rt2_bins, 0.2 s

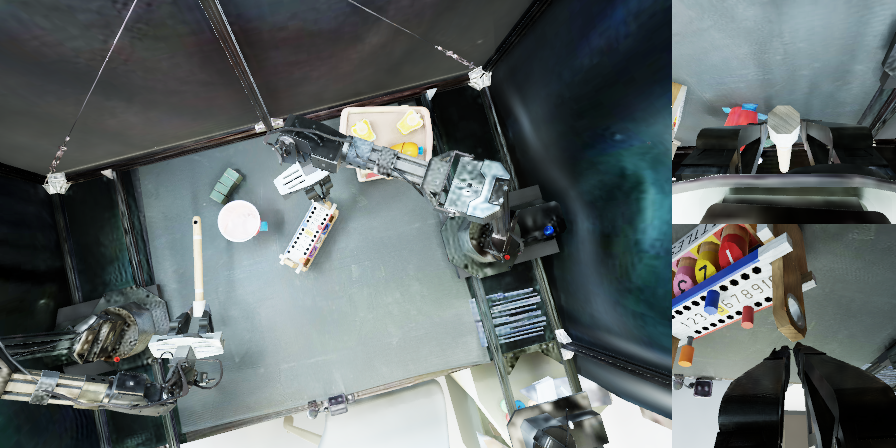R 176 -89 180, -42 -11 -90, 26 -97 0, 0. L 6 251 128, 62 -13 -77, 18 98 -3, 26. Camera 41 -83 1002, 9 -3 -100, -25 -97 0

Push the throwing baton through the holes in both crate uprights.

0 128 128 129 128 128 128 254 96 118 135 125 129 99 255
